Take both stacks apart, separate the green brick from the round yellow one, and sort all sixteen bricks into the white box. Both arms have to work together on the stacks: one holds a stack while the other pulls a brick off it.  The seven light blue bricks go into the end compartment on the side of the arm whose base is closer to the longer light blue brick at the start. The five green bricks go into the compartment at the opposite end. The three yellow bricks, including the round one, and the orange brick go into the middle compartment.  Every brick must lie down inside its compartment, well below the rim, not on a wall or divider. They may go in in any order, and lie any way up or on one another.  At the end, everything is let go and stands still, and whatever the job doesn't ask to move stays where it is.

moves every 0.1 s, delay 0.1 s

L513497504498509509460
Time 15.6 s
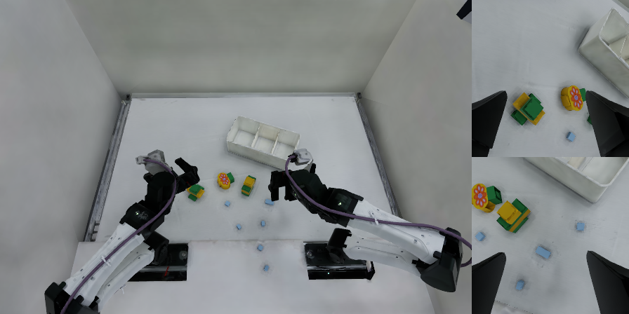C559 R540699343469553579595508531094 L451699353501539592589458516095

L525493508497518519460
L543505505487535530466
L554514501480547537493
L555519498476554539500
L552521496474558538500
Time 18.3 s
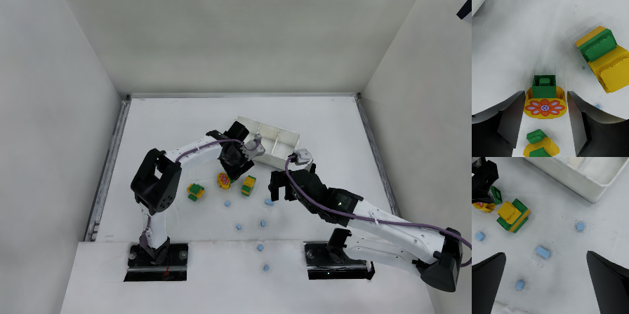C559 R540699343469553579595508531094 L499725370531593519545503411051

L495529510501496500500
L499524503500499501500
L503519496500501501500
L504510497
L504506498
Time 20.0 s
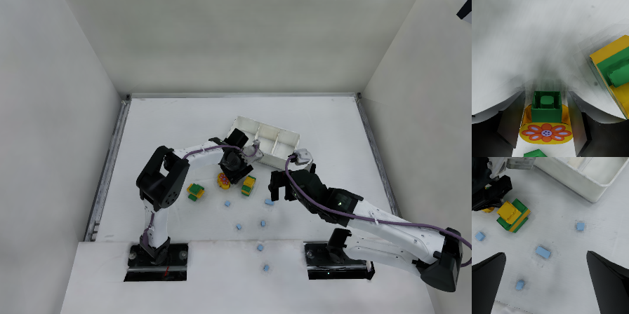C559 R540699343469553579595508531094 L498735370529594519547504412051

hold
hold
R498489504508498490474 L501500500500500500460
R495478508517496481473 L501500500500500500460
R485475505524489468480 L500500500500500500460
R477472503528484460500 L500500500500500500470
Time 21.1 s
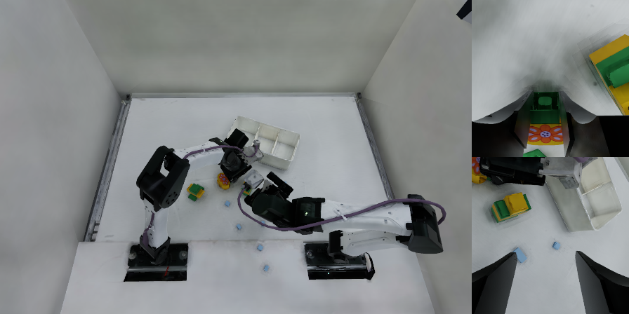C559 R526698338470545584557438553068 L497735369528594518547503412031

R459471499533481454500 L486419472475458499490
R454471499533482456500 L496411478473442498490
R449470499532482459500 L501416480470433499490
R456481509527486465500 L513431483476438500490
R466492519522490470500 L525445485482447502490
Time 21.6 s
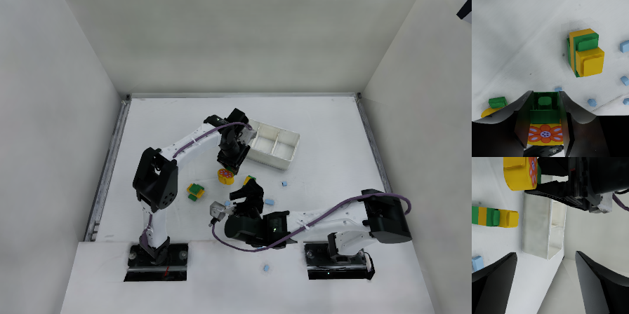C559 R510696336467534588495406534068 L497710366524597511584485447031

R483501526513494483500 L532471487488465501490
R494507529505497493500 L534487489494480500490
R503507521501500499500 L523496496499492498490
R502505511499500501500 L515494506504499497490
R499500499500501504500 L505496508504500498490
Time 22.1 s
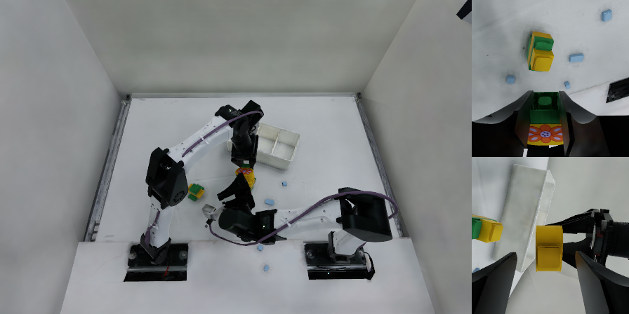C559 R506699344468531589473406523068 L509702363523597508596480479031

R500498494501502506500 L500500507502500499490
R500497494501502506500 L498500504
R500497495501502505500 L496500502
R502497498502503504500 L496500502
R503497499502503504500 L496500502
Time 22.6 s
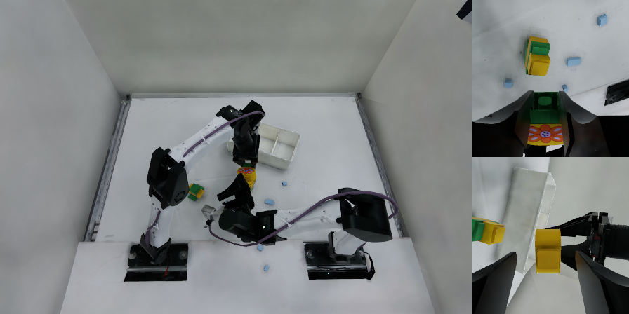C559 R506699343466531589474406523068 L511703364524597510595479479031

R503497499502503504500 L496499502
R503497499502503504500 L496499502
R502496499502503504500 L496499502
R502496499502503504500 L496499502
R502497500501503504500 L496499502
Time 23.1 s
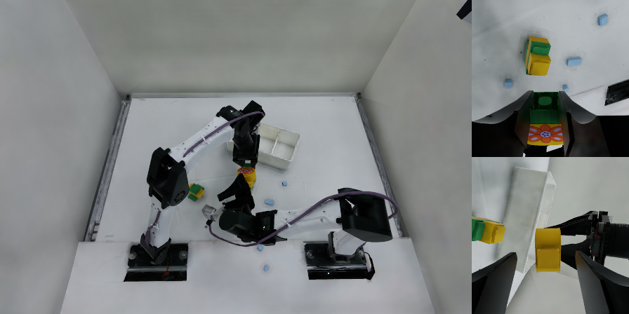C559 R506699343467531589475406523068 L511703364524597510595479479031

R502497500501503503500 L496499502
R502498500501502503500 L496499502
R502498500501502502500 L496499501
R502498500501502502500 L497499501
R501497500501502502500
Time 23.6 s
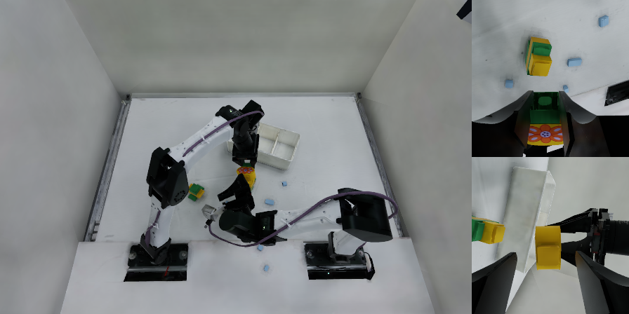C559 R506699343467530589476406523068 L510703365524597510596479479031

R502498500501502502500
R501498500501502502500
R501498500501502502500
R502498500501502502500
R501497500501502502500
R501498500501502502500
R501498500501502502500
R499498511501499500500
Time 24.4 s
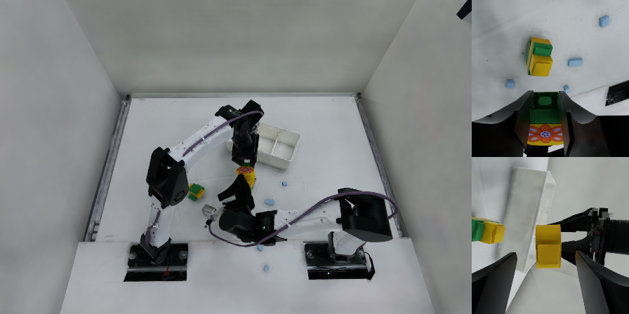C559 R506699343467530589476406523068 L510703365523597510595479479031

R497499522500496497500
R499500529500497498500
R501502532500497499500
R502503525500498499500
R503505520500498499500
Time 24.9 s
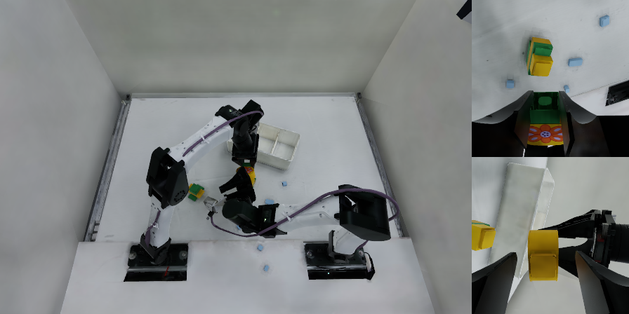C559 R507700350468531590474406523068 L510703365523597510595479479031

R502504513500499499500
R501504507
R498502500500500501500
R497501495500501504500
R497500495500501504500
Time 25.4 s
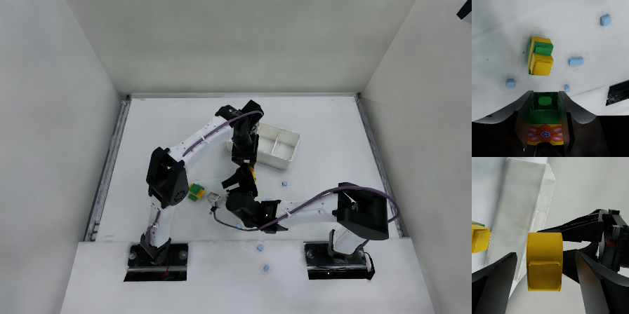C559 R509701354469531590473406523068 L510703365523597509595479479031

R498500497500501504500
R499499499500501503500
hold
hold
R500499500500502502460
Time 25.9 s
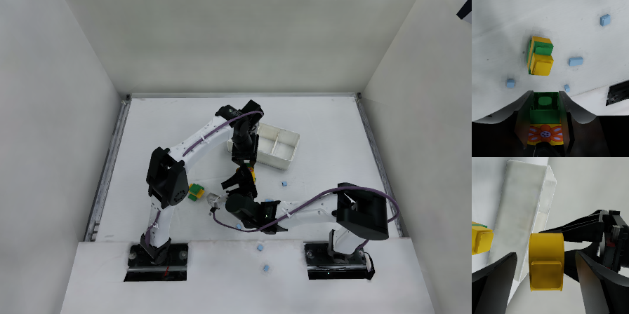C559 R509701353468531590474406523068 L510703365523597509595479479031

R500499500500502502460
R500499500501501502460
R500500500500501501468
R500500500500501500469
R500500500500501501469
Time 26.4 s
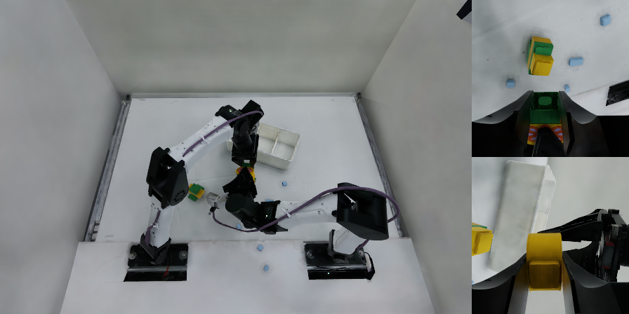C559 R509701353468530590476406523031 L510703365523597509595479479031

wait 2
R502500500
R503501500500502500490
R504493496500504501490
R505484492500505503490
R504482483500505502490
R504481476501505501490 L500499502
R500480472502503501490 L500500506503499500490
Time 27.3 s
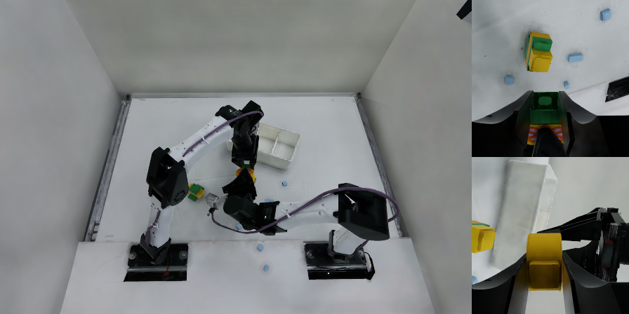C559 R508700351470531590477406525031 L510703363523597507595479479031

R496479474502502502490 L501499506503499500490
R495484485501502502490 L502499504
R494490494501501501490 L502499502
R499498499 L503499502
R501503501 L503499501
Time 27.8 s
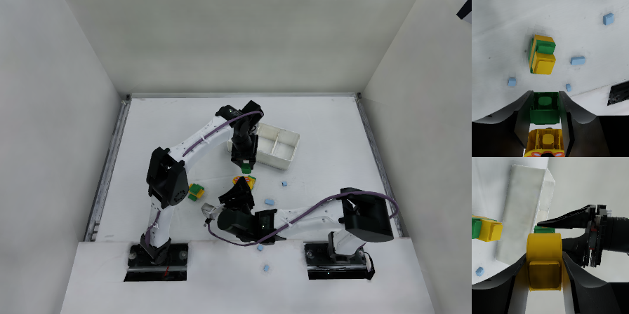C559 R506698343468531590477406524031 L509703364522597509596481479031

R501503501 L503499501
R501502501 L503499501
R502500501 L503499501
R502499501 L503499501
R502499501 L503499501
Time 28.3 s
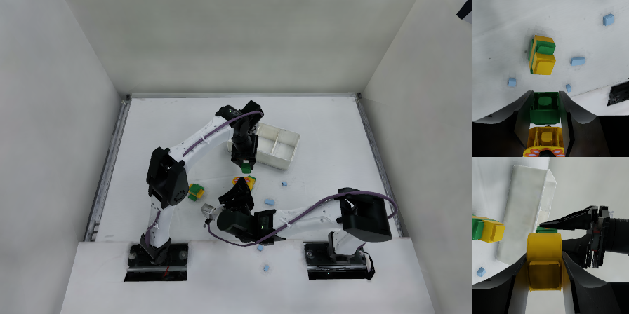C559 R506699343468531590476406524031 L509703364522597509596481479031

R502499501 L502499500
R502499501 L502499500
R502499501 L502499499
L501499499
hold
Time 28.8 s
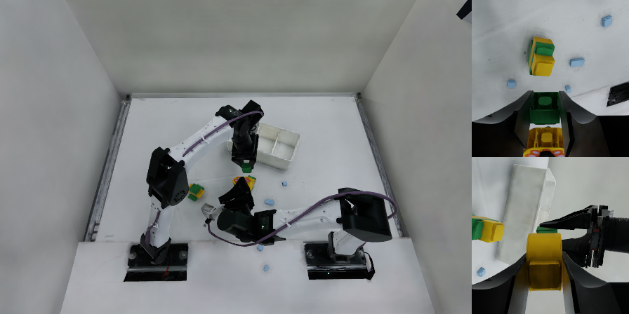C559 R506699343469531590477406524031 L509703365522597510596480479031

hold
hold
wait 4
L498490506501518496490
L494482512501536493490
L501476536513552487490
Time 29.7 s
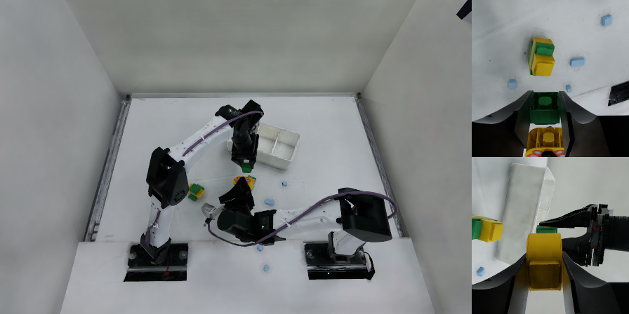C559 R506698343469530590477406524031 L509701366525596510594479473031

L509482554522560484490
L516493563533563485490
L524496569541563484490
L525496568546562485490
L525493568550560486490
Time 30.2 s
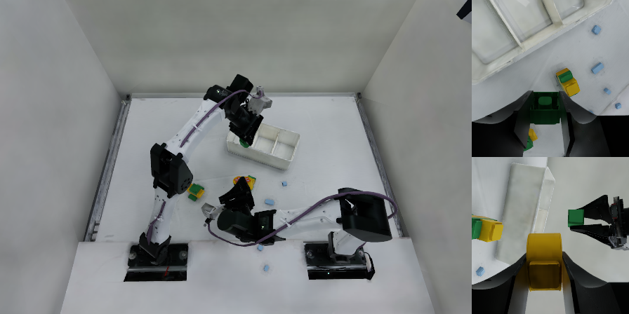C559 R506698343469530590477406523031 L511691388550585518556484419031

L521504563550559489490
L519517558549558492490
L515533555544554496490
L511549552539549498490
L510567543524536501490
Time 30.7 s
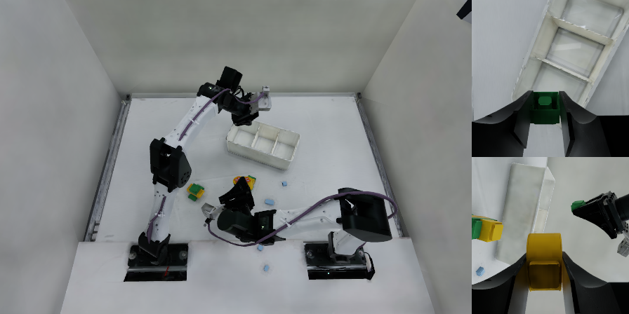C559 R506698343469530590477406523031 L514691409570568522498533406031

L509576534511524502490
L510574519502513501490
L510570508497506499490
L509559495494501501490
L510553490493499503490
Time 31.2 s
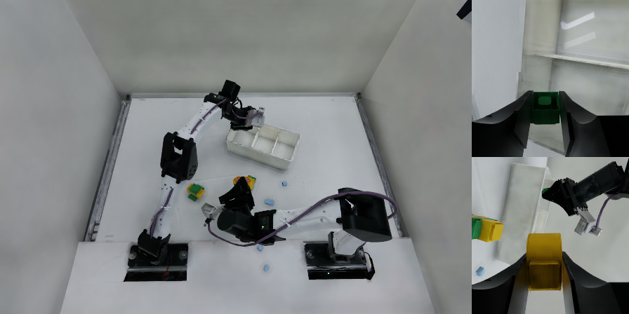C559 R506698343469530590477406523031 L514716419570570514477541412031

L509539489493499503490
L505533488492499503490
L505529488492500503490
L503527490493500502490
L503526491494500502490
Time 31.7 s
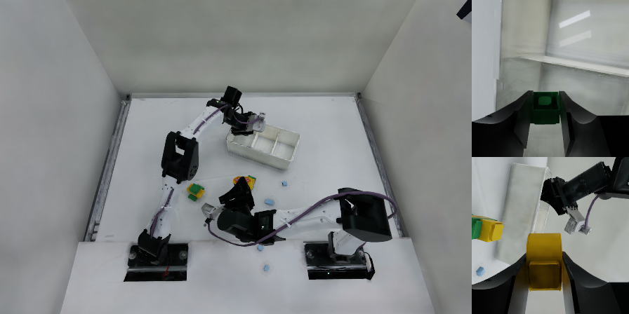C559 R506698343469530590477406523031 L515722418568572514478539411031

L503525491494500502490
L503525491494500502490
L504522492495501502490
L504522492495501502490
L504522492495501502490
L505522492495501501490
L505522492495501501490
L505522492495501501490
L505522491495501501490
L505522491495501501490
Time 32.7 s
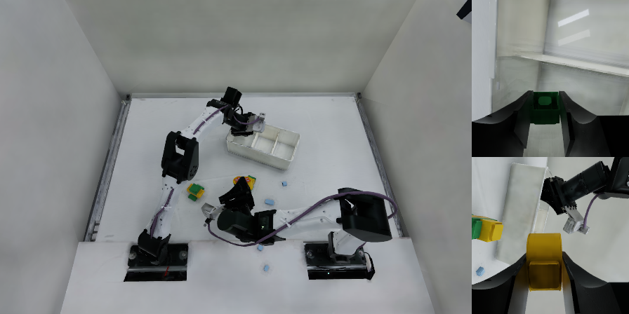C559 R506698343469530590477406523031 L514723417568572514478538410031

L504521492495501501490
L504518494495501501490
L503516495496501501490
L503515495496501501490
L504511495497501501490
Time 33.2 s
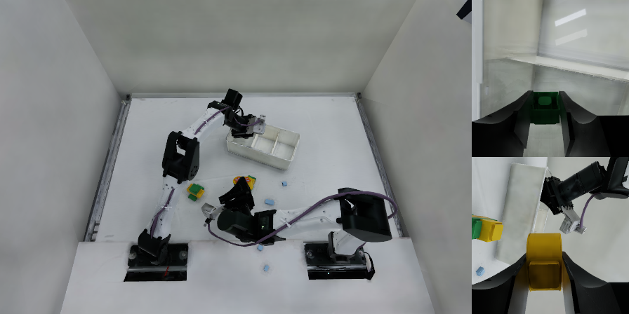C559 R506698343469530590477406523031 L515726417567573512477536409031

L504510495497501500490
L504510495497501500490
L503510495497501500490
L503510495497501500490
L504510495497501500490
L504510495497501500490
L503510495497501500490
L504510495497501500490
L503510495497501500490
L504510495497501500490
L496501500500501501514
L489492505503501501514
L487481497499501502513
L486470487495502504500
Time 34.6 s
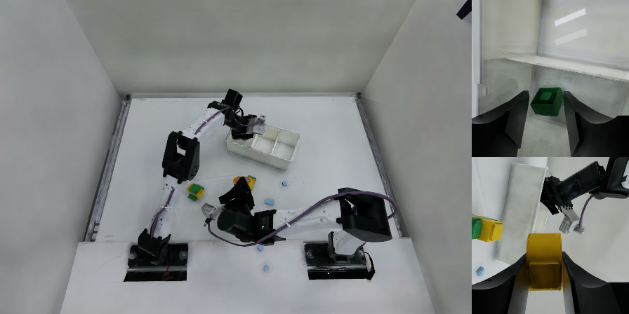C559 R506698343469530590477406523031 L514726417567573512477536410043

R500503499499498498490 L479450483496503505500
R500506498498497497490 L475435483499504506500
R514513501490494492490 L454442473499506510500
R527519503481492487490 L435449463498507513500
R549521504468490484490 L418459454498507517500
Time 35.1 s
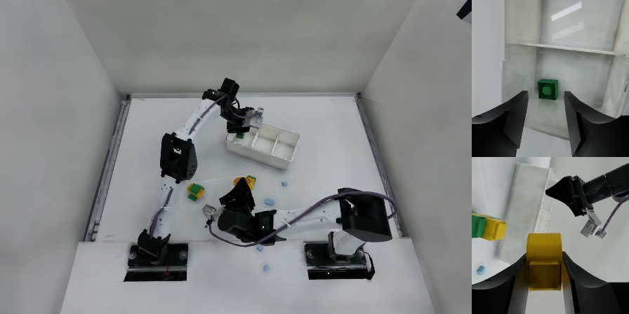C559 R507701343469534588471408526031 L508711413563577509472534410044

R564518504458491485490 L411467450498507519500
R570509504448493491490 L412478447498508520500
R570504501441493495490 L415487444497510522500
R556500508435500502490 L419497439495510522500
R543497512433506509490 L421503435494509523500
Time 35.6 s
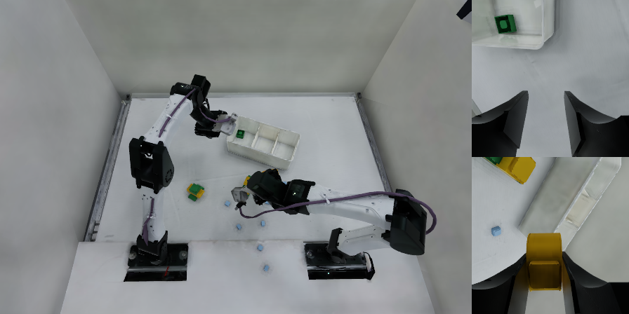C559 R533700353474574562464433565031 L477699397546588506461527412044

R522498520433516516490 L431509435497507521500
R508502523434524521490 L441512438500506520500
R484503527439528525490 L467519432500503517500
R468501529445531527490 L488525429499500514500
R452511538455529530490 L511530434498501510500
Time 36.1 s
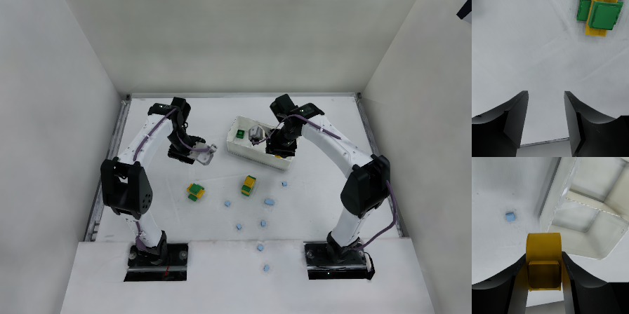C559 R542699377471595511499488599031 L456704371525597501453513413044

R444521548463528532490 L527531441497502507500
R450543543478519526490 L523532462496502505500
R459558540491511520490 L513535475493502504500
R471553515496503512490 L503525488494500503500
R473540505500499509490 L499515494496500502500
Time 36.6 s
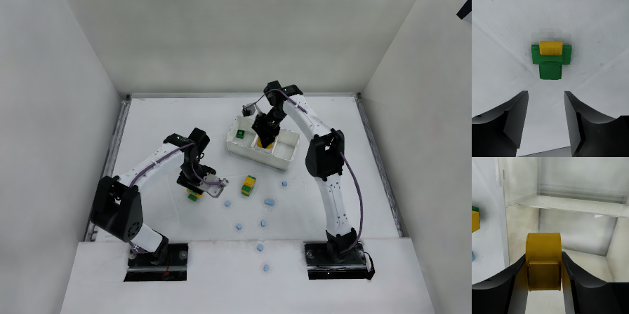C559 R529718397451587493524522595031 L464715352518598496446506416044

R484530500501499504490 L499508496496500502500
R495527497500500499490 L498506495496500502500
R496516499 L497506493496500502500
R497506502 L498506493496500502500
R495500502 L497506493495500503500
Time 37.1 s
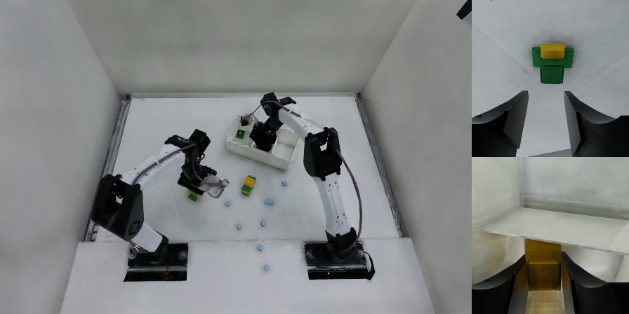C559 R528731397452587493525522595031 L464716352518598497446507416044

R494499501 L497506492495500503500
R493498500 L497506492495500503500
R494498499 L497506492495500503500
R493498499 L496506492495500503500
R493498499 L496506492495500503500
R493498499 L496506492495500503500
R493498499 L496505492496500502500
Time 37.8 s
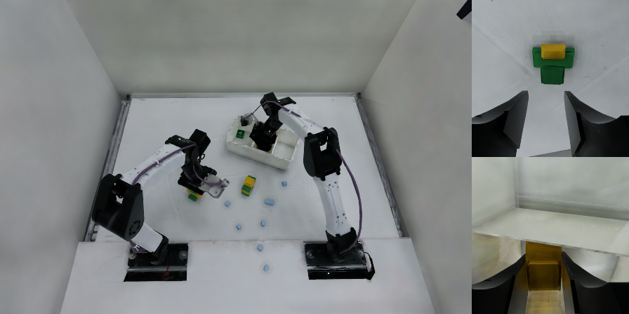C559 R528732398453588493525520595031 L464717353518598497446507416044

R493498499 L496505492495500502500
R493498499 L496505492495500502500
R494498499 L497505492496500502500
R494497499 L498505493496500502500
R494496499 L497505492496500502500
R495496500 L497505493496500502500
R495496500 L497505493496500502500
R495496500 L497504493496500502500
R495496500 L497504493496500502500
R495496500 L497504493496500502500
R496496497500500502514 L500513497498502501514
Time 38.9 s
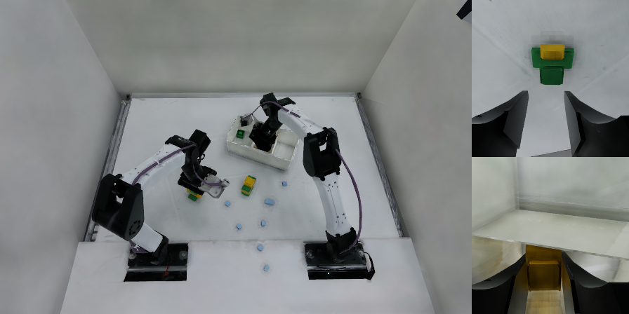C559 R528732397453588493526521594031 L464717352518598496446507416044

R498496495498500501513 L502521502499505500514
R502478487496500500512 L501528501499505501511
R507458480494500499500 L501529501499504501500
R505448485495501499500 L500524498498502501500
R503443491497502499500 L498519496497499501500
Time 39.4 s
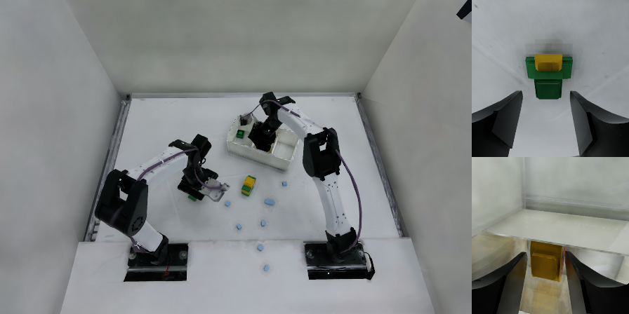C559 R527729396453588491526523594043 L464724352517598494445504417058

R492425507511508507500 L499512498499499501500
R484414518522512514500 L501507500500499500500
R485405511528516519500 L501504500
R485388511535518523500 L500503500
R490391500532516521500 L499503498
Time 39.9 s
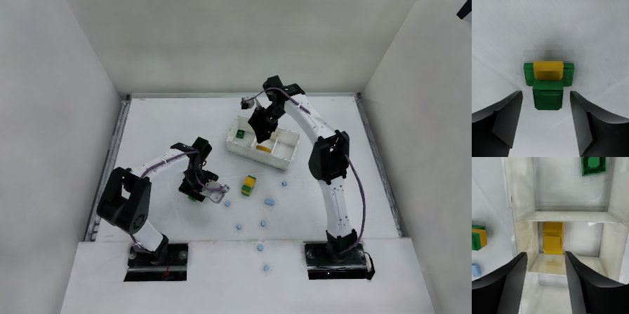C559 R524706398445583510534512593043 L464727352517598495446505416058

R494403495526513518500 L499503497
R498435494517508511500 L499502497
R502464493509505505500 L499502497
R506488497504504500500 L499502497
R509498499502504498500 L499502497
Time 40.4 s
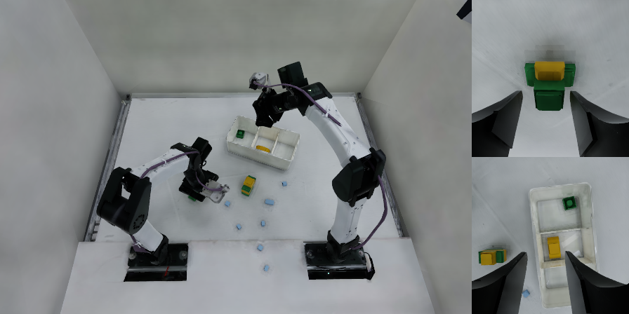C559 R522677394433565535543496590043 L464727352517598495446505416058

R508506502501503497500 L499502497
R507511504499503496500 L499502497
R506510504500503496500 L499502497
R506509505500503496500 L499502498
R506508504500503497500 L499502498
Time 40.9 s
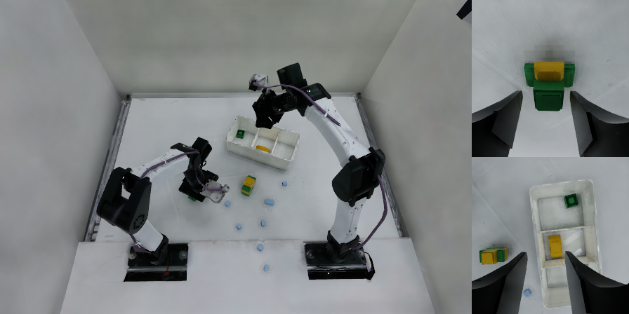C559 R522678394433566534543497590043 L464728352517598495446505416058

R506506504501503497500 L499501498
R506505503501503497500 L499501498
R506505503501503497500 L499501498
R506505503501503497500 L499501498
R506505503501502497500
R506505503501502497500
R505504503501502498500
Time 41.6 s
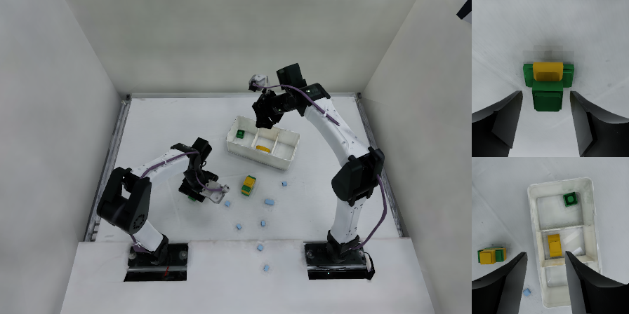C559 R522679395434567535544497590043 L464728352517598494446504416058

R505504502
R505504502
R504503502
R504501503
R504501503
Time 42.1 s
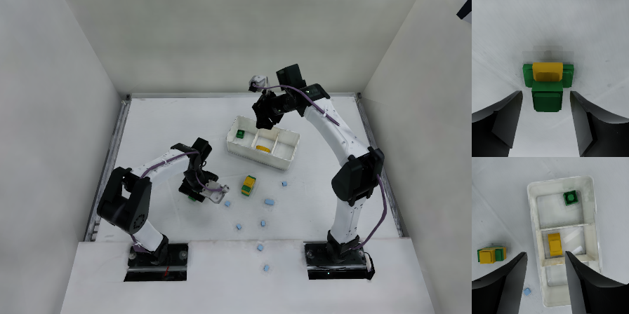C559 R522680394435568534544497590043 L464728352517598494446504416058

R504501503
R504501503
R504501503
R504501503
R504500503
R503498503
R502496502
R501496502
R501496501
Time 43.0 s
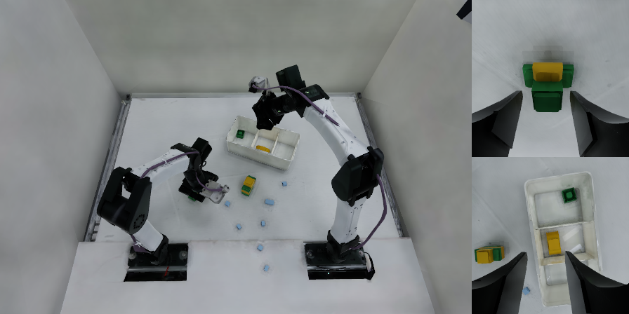C559 R523681395436569535545496589043 L464728352517598494446504416058

R501496501
R492477504500505515524 L500500501500500500460
R483458506498509530524 L500500500500500500460
R477452503491513543518 L500500500500500500460
R475445499487514552500 L500500501500500500470
R480445493481512555500 L498500497499500501470
